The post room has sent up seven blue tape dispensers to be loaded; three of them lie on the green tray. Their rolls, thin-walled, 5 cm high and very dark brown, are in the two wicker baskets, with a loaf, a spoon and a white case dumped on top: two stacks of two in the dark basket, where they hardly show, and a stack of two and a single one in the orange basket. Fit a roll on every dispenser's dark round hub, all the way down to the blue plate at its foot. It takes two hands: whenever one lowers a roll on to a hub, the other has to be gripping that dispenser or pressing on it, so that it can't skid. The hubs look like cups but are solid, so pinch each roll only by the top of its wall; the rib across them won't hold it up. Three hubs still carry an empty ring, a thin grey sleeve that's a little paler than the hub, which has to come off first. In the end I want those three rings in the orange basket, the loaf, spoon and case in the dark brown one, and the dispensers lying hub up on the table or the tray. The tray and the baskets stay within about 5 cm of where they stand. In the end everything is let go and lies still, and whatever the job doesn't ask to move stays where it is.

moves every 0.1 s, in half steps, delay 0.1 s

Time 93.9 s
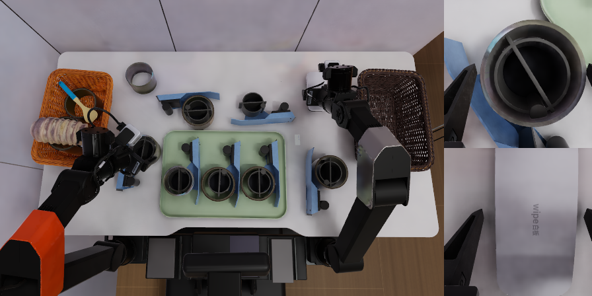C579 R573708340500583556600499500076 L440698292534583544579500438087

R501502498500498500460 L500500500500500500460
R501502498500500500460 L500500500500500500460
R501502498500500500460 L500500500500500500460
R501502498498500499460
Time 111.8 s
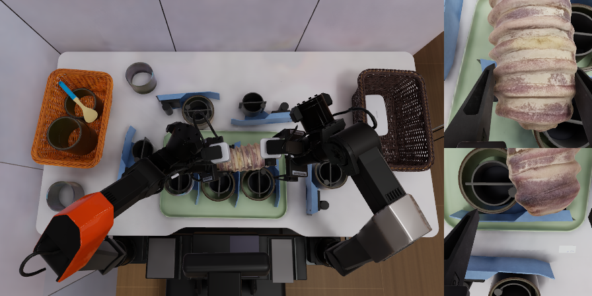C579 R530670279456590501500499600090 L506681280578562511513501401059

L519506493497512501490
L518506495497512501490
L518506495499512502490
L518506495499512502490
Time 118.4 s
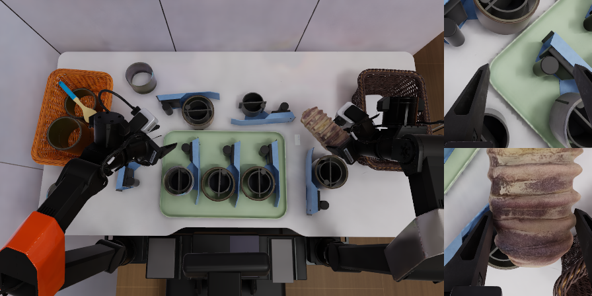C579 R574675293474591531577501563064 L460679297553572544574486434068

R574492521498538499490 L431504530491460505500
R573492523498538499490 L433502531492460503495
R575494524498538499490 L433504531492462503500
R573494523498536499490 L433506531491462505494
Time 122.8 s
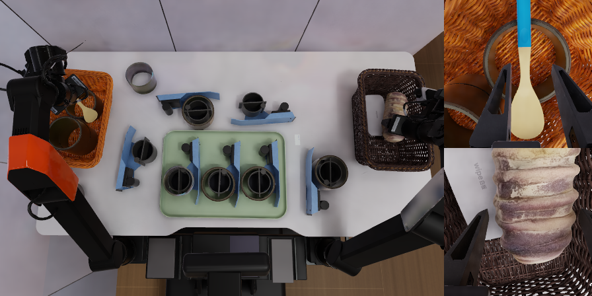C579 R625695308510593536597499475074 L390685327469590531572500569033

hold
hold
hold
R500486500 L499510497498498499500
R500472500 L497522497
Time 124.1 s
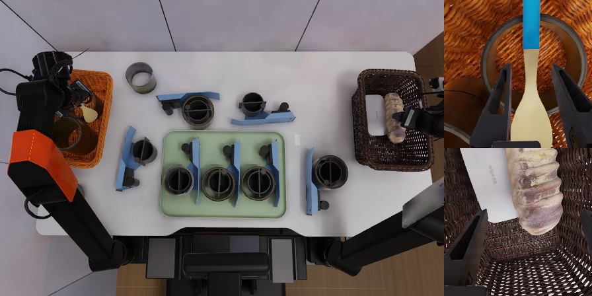C579 R624680308510593537597499475075 L389692326470591528571502570033

L500506500
L501510498
L501510498
L501506498
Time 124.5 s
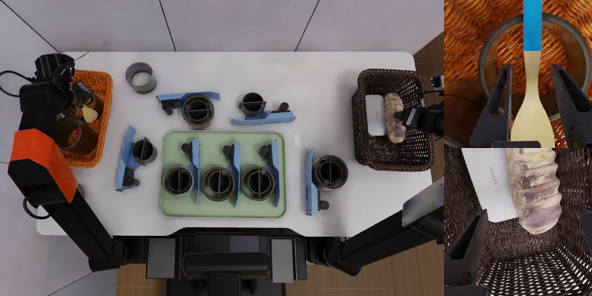C579 R625679308510593536597499475075 L389695326469591528571502570033

L500504500
hold
hold
L502494501
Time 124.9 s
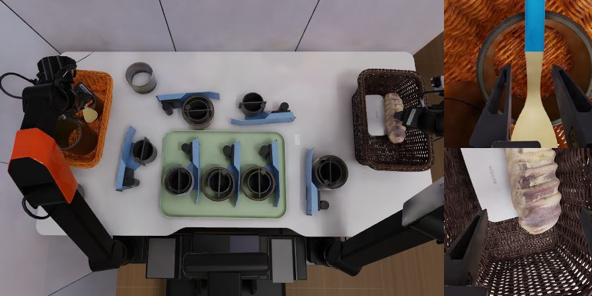C579 R625679308510593536597499475075 L389697326469591528571502570033

L502494501
L502494501
hold
hold
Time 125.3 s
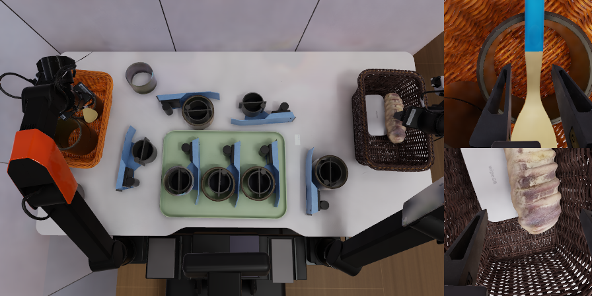C579 R625679308510593536597499475075 L389696326469591529571502570033

hold
hold
L502500501501500498467
L500500500500500500467
L500500500500498500482
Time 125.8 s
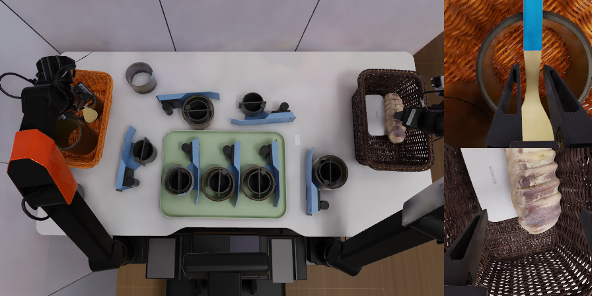C579 R625679308510593536597499475075 L389696326470591529571501570015

L500500500500500500490
L500502500500500500490
L500502500500500500490
R488498497500494500500 L500484500
R477496494502488501500 L500466500
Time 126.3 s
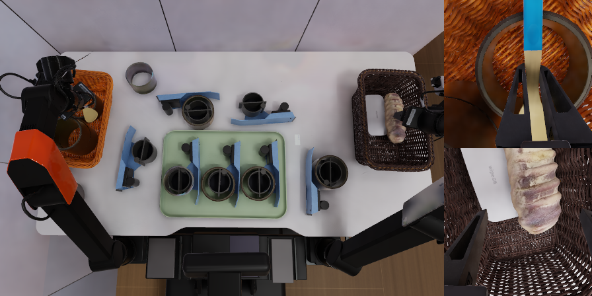C579 R625679308510593536597499476075 L389696326470591529571501571011

R453494487503476503500 L512446497500506500490
R435488483504468502500 L525436494503512499490
R455488488504480500500 L519460493503510499490
R451486486504478500494 L538480489505520498490
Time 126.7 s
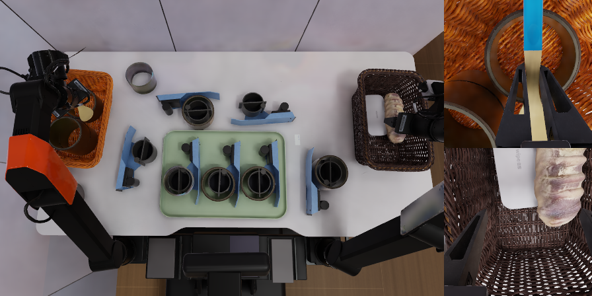C579 R616679305502593537600501491075 L391687325471591530573501568011

R439488485505468503494 L556492480505532498490
R423488480505462504493 L571490471505538498490
R424486478505464503500 L572482469508538497490
R424486478505464503495 L573484470510538498490
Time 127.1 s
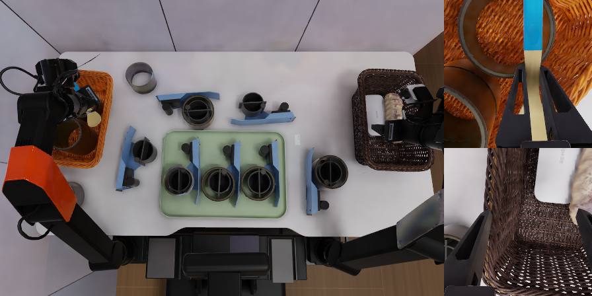C579 R605677302492592539599503512068 L401686322480591537586498551011

R422486477505464503500 L573486470510538498490
R424488478505464503495 L574488468508538497490
R422488477505462503500 L572488469508538497490
R425488476505462503494 L571490471508538497490
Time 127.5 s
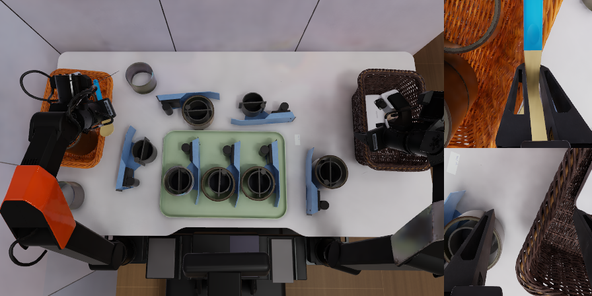C579 R591675299480590539593504537062 L414686317492589544596495527011

R423488475505462503500 L573490472508538497490
R425490476504464502495 L573492470508538497490
R424490474503462503500 L573492470508538497490
R424490474505462504495 L572494469508538497490
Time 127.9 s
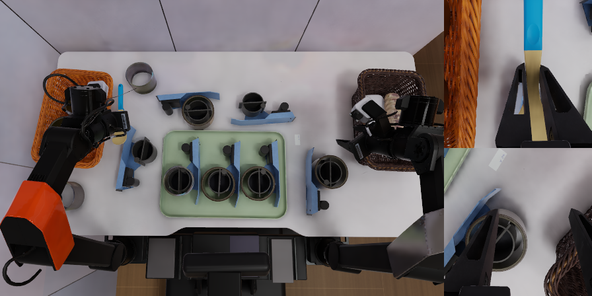C579 R576674295469589535580504560056 L428685312506587548600493501011

R426490474505464503500 L571494471508540497490
R425490476504462502495 L572494469506540496490
R425490476503462503500 L573494470506538496490
R425490476503462503495 L573496472507538499490
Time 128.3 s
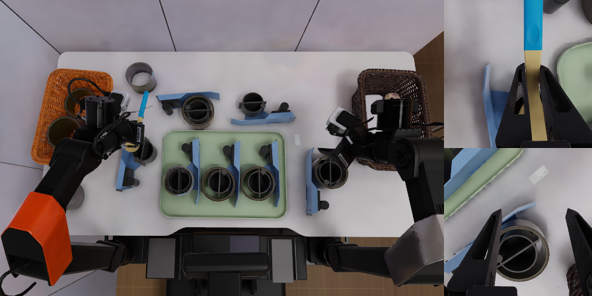C579 R562672290459587528561504579051 L441685306521585548596491474011

R424490478505462503500 L573496470507538499490
R424492478505462503495 L572498469506538496490
R426492479503462503500 L572498469506540496490
R432492480501466503495 L572498469505538498490
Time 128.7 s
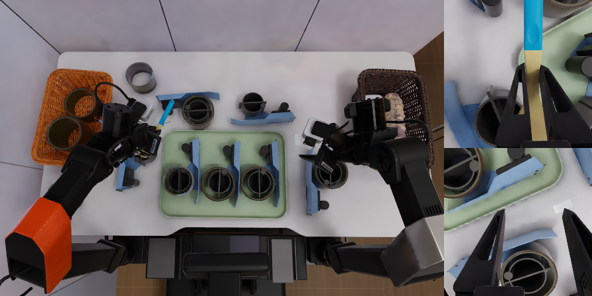C579 R547670286451585519539502592045 L455684301534583544586491450011

R438494482501470503500 L573498470505538498490
R446496484504474502500 L573500470505540498490
R453498487502476501500 L573502472503540497490
R463498489502480501500 L573504472503538497490
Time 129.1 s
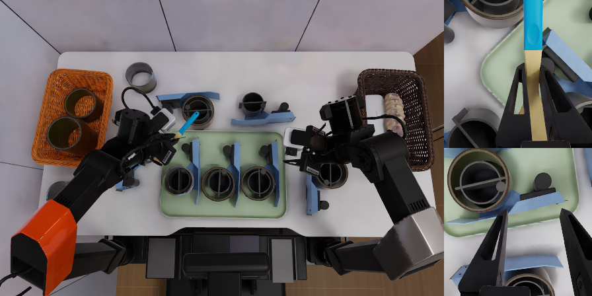C579 R536668282447584510520501598041 L468684295546581537570493429011

R468498492502484501500 L573506472503538497490
R475498493502488501500 L573504470503538497490
R477498492499490502500 L574506473504538500490
R481498493500490500500 L573506472504538500490
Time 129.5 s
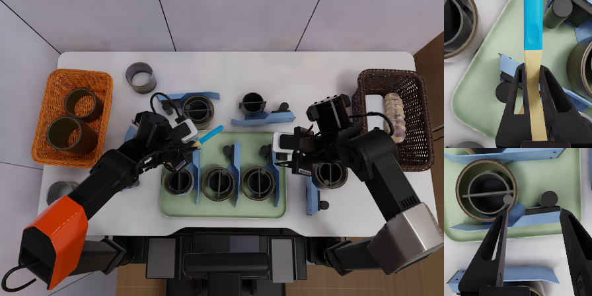C579 R531668281446584506510500599041 L481683290556578527549495413011

R483500494500490500500 L573508472503538499490
R483500494502492501495 L564510472500534500490
R483500494500492500495 L557510476500530500490
R483498494500492500500 L549510481500526500490
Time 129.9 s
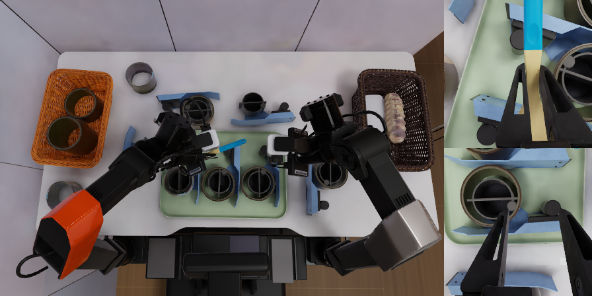C579 R528668280445583503505500600038 L494683285562577515527498404011

R484500497500494500500 L541510484502522501490
R490500498 L533510487499518502490
R496500498 L530510487499516502490
L525508489500512500490
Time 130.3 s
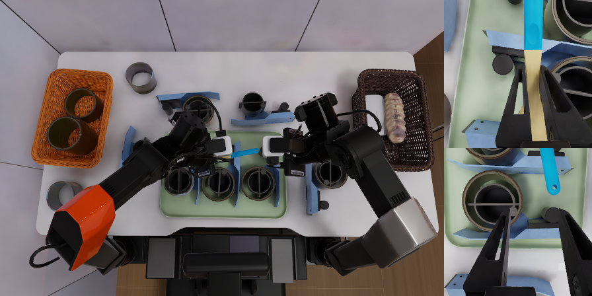C579 R526667279445583501502499600037 L501683282564576508513499401011

L522508490500510500490
L519506491500510500490
L517506492500510500490
L515508492499508502490
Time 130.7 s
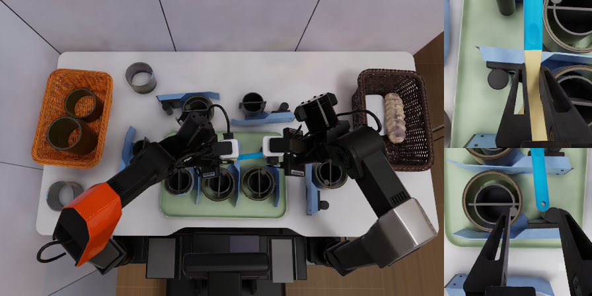C579 R526667279445583501501499600037 L504683281565576504506500400011

L517506492499508502490
L517506492499508502490
L514506493499508502490
L510508493
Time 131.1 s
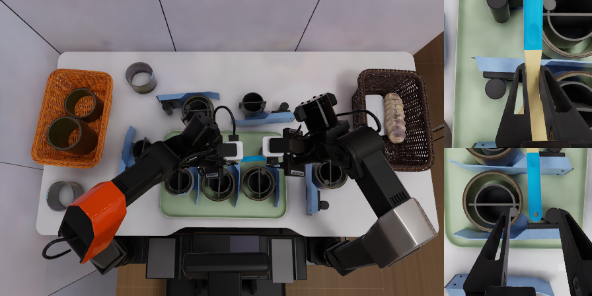C579 R526667279445583501501499600037 L507683280565576502502501400011

L506506496
L503506497
L501504498
L501504498
L502504496
L503504499
hold
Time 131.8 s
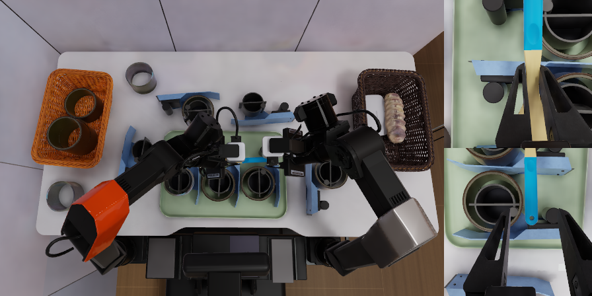C579 R526667279445583501501499600037 L508684279565576500500500400011

hold
hold
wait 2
R498510499
R498522499
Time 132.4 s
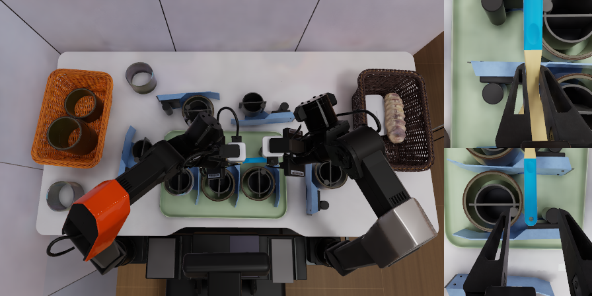C579 R526667279445583501501499600037 L508684279565576500500500400011

R498526499
R498524499
R498518499
R500516500
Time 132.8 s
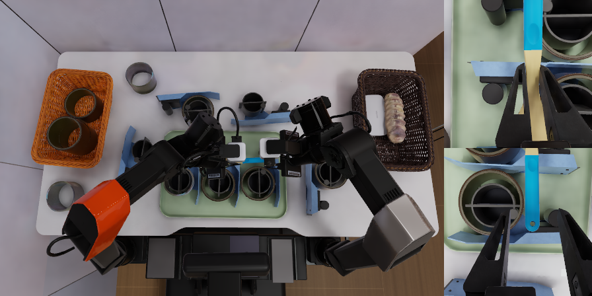C579 R525673279445584500501500600037 L508684279565576500500500400011

R500514500
R500512500
R500512500
R498512499
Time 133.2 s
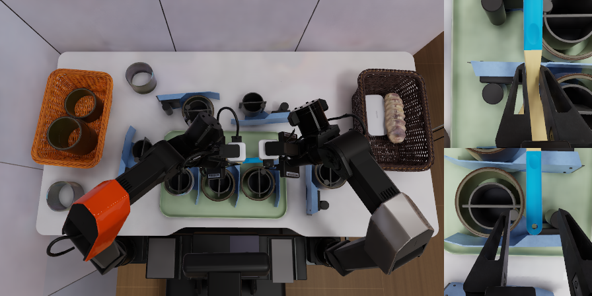C579 R525676279445584500500500600037 L508684279565576500500500400011

R498510499
R498508499
R499502502502500501463
R499498502502500501463
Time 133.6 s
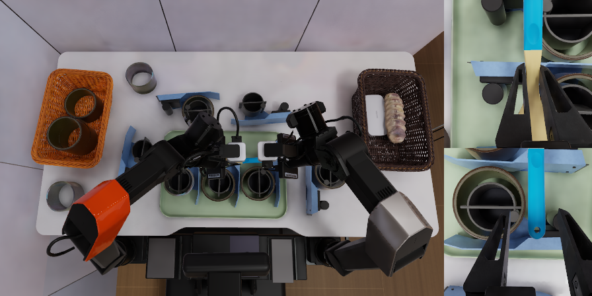C579 R525678279445584500500500600030 L508684279565576500500500400011

R499498502502500501477
R500498500502500501488
R500498500501500503488
R500498500502500501488
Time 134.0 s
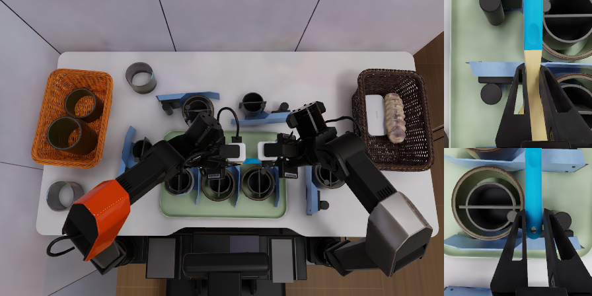C579 R525678279445584500500500600013 L508684279565576499500500400011

hold
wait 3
L498500499500500500540
L498500499500500500540
L500500500500500500533
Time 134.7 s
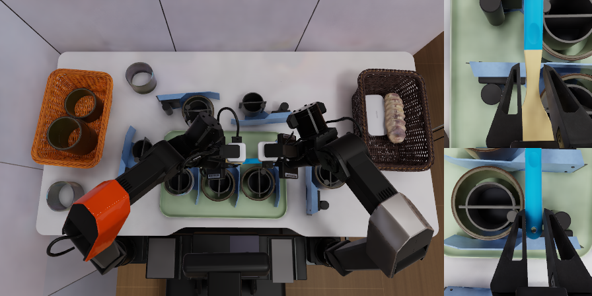C579 R525678279445583501500499600013 L508684279565576500499500400029

L500498500501500498513
hold
hold
hold
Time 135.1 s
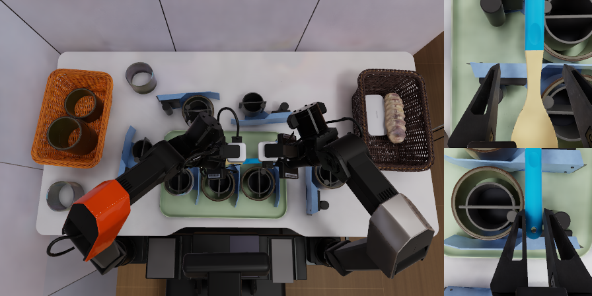C579 R525678279445583501501499600013 L508684279565576500499500400051

hold
L491490500
L482480501
L464458501
L450442503
L460448506
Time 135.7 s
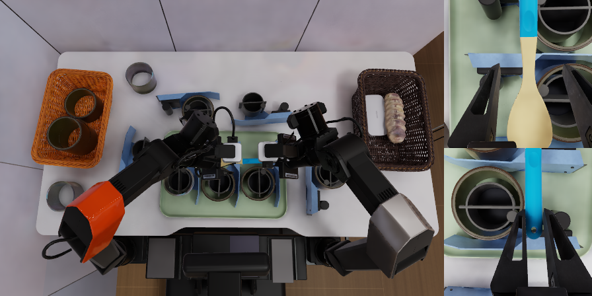C579 R525678279445583501500499600013 L504681278564577498498499400051

R512498503499506502490 L452470509503486497500
R523498506499512502490 L440490510503474497500
R548494511501524503490 L425494509504468495500
R566490515504534502490 L422486510507468494500
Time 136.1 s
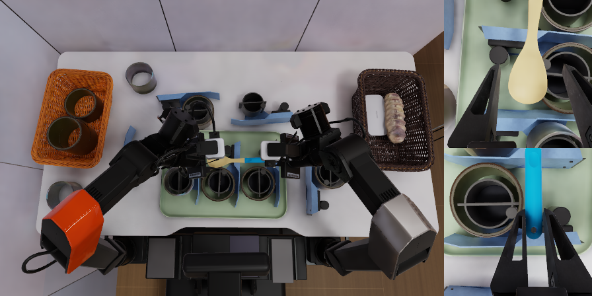C579 R527678280445583503505499600013 L495677280565576506509500400051

R577488516505538503490 L421484509509468495496
R577486516505536504490 L422484510509468495500
R577488516503536503490 L421486509507468494495
R577490516503538503490 L420488511507468494500
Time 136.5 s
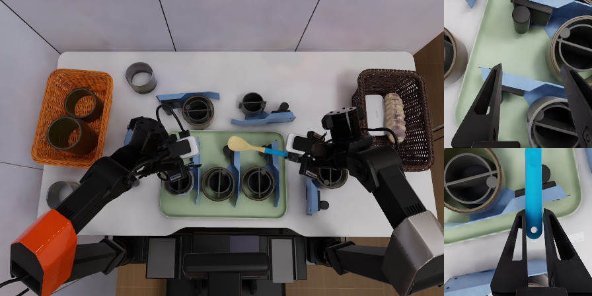C579 R541677283446582518529498596013 L480677283563574522530503405048

R575490515505538504490 L420490511509466495500
R575488515505538503490 L422490510508466497500
R575488515504536502490 L423488509508468497500
R577488516503536503490 L422488510507468494500
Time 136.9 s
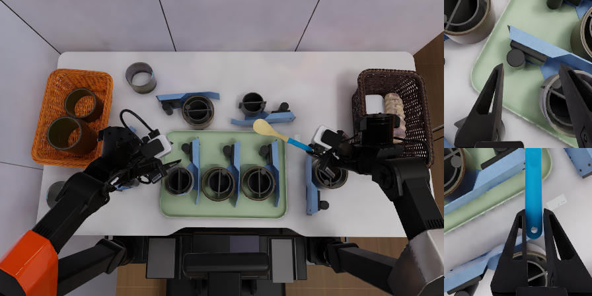C579 R555675287450580533552497586013 L466676285558572538550505414046

R577490516503538503490 L422492512507466494495
R577492516505538504490 L422492512506466496495
R575490515505536503490 L422492510508466497495
R575490515504538502490 L422492512508466497500
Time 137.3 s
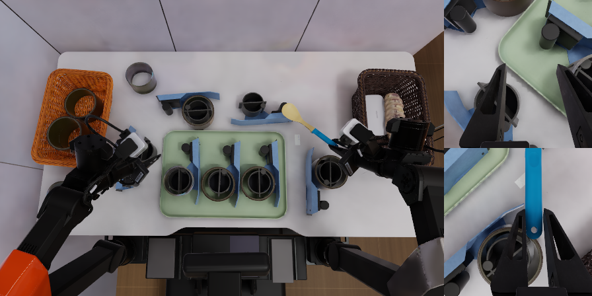C579 R570674290459578546571496570013 L452676287550569552568506427041

R577490516503538503490 L421494509506466496500
R577492516503536503490 L422494510506466496500
R578492517504536502490 L422496510505466498500
R576492517504538502490 L422496510505466498500
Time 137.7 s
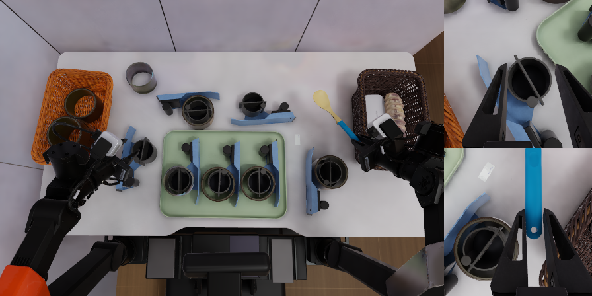C579 R584672293470577557586497551013 L437676290538567564582507444039

R577492516503538503490 L422496510506466496494
R577494516503536503490 L421496509506466496494
R578496517503538503490 L421498509505466498495
R577498518504538502490 L422498510505468498500
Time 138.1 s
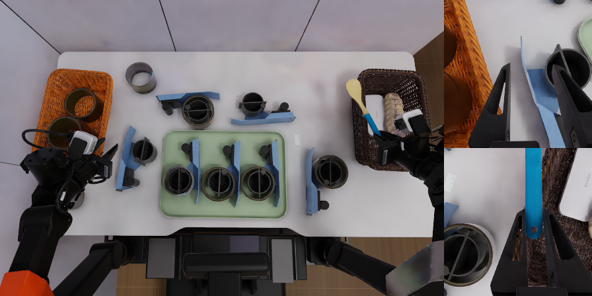C579 R598671296483575564596498527013 L423675292524564573593506463033

R566506515502536501490 L422500510503468497500
R554514512501534503490 L421500509503466497500
R539530507501518503490 L422502510503466497500
R531548504499506502490 L422504510503466497500
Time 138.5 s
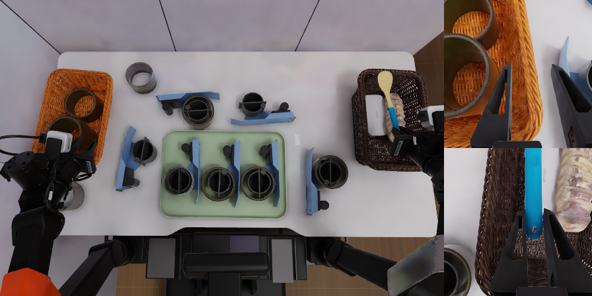C579 R610671299498573569600499505013 L409674294509560579599506484032

R520558500 L422506510502468496494
R511560501 L422506510502468496494
R503552497 L431506510502470496495
R502548496 L440506510502474496500
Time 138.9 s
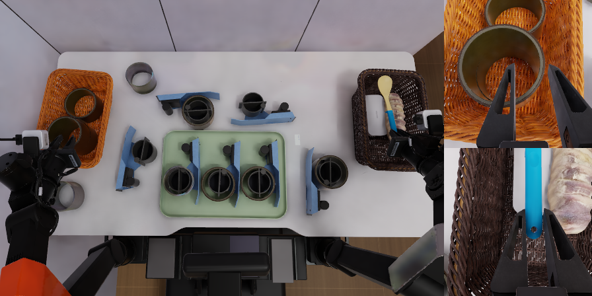C579 R613681300499573568600499503013 L395674295493558581600504506026

R502538496 L450506508501480498500
R501534498 L455506506501484498500
R501526498 L464506506501486498500
R501522498 L469504505501486498500
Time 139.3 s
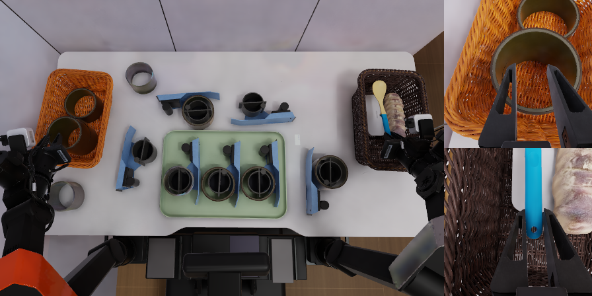C579 R613687300499573568600499503013 L386674296483557580598502519025

R503520499 L474504503499490497500
R503520499 L477504502499492497500
R501520498 L479502503501492498500
R501518498 L481504502500492500500
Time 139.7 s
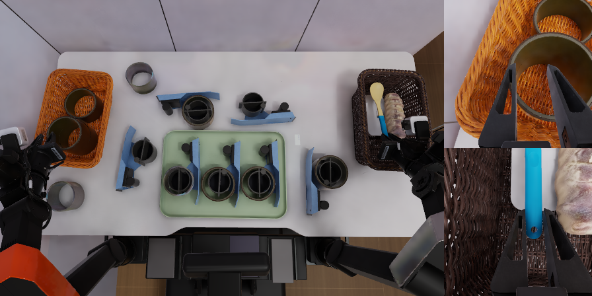C579 R614691300499573568600499503013 L382675297479557579597501525025

R501516498 L481502502500492500500
R503514499 L483504503501492498500
R501510498 L483502503501494498500
R501506498 L485502504500494500500
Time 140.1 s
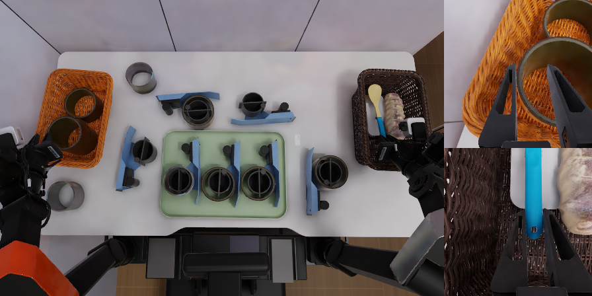C579 R614693300498573568600499503013 L379675297475556579596501529025

L488502501
L495502502
hold
hold
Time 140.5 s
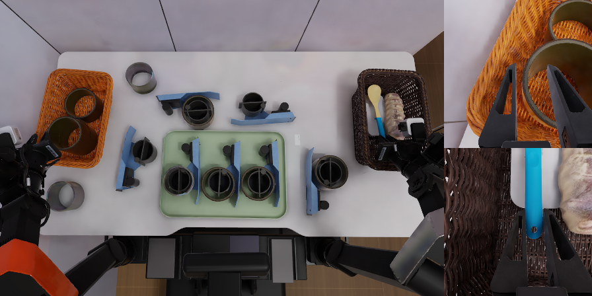C579 R613694299498573568600499503013 L378675297474557578595501531025

hold
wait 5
R502500501500500500516
R502500501500500500516
R502498501501500498513
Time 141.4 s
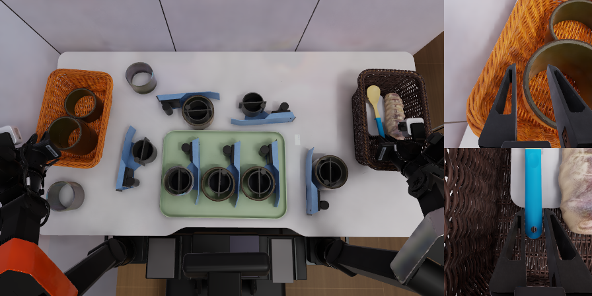C579 R613694299498573568600500503020 L377675298474557578595501531025

hold
hold
hold
hold
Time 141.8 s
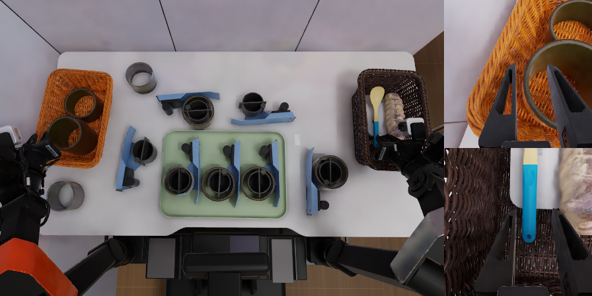C579 R614694300498573568600499503027 L377675298474557578595501531025

R498486499
R498472499
R500450500
R501434503
R493414506503498499500
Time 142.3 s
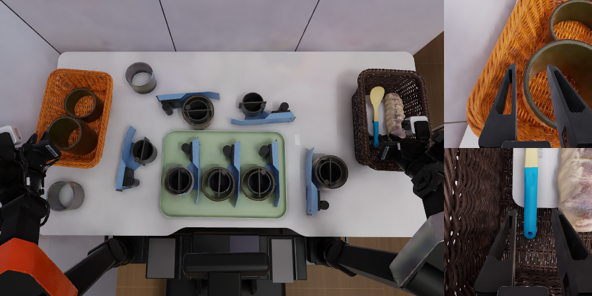C579 R613689299498574567600500503027 L377675298474557578595501531025

R485400508503494499500
R462432515502480496506
R443472522502468496506
R429506520497464501509
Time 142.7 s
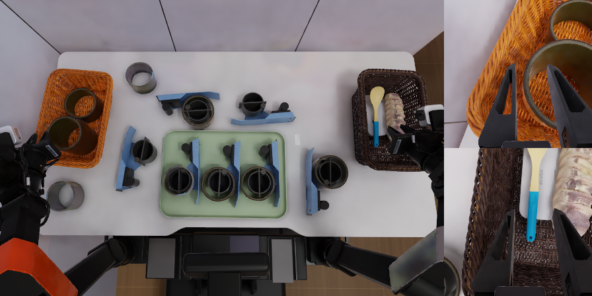C579 R609674301494573568599498511031 L377675298474557578595501531025

R431518521497466501506
R430520523497464501508
R428520522497464501506
R429520524496464500508
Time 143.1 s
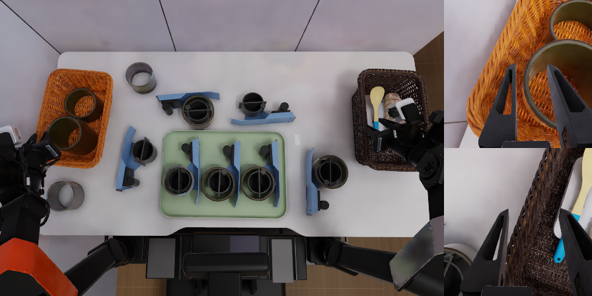C579 R596677305478574564594498534041 L377675298474557578595501531025

R427520524496464498506
R429520524498466499508
R428520522497466501506
R428520522497464501508
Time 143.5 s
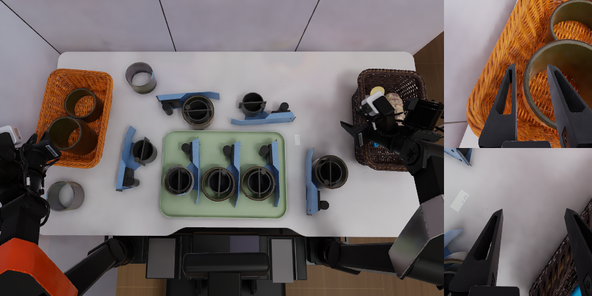C579 R582680310464575556583498556051 L377675298474557578595501531025

R428520522496464500506
R430522523496464498509
R429522524496464498506
R430522523496466500508
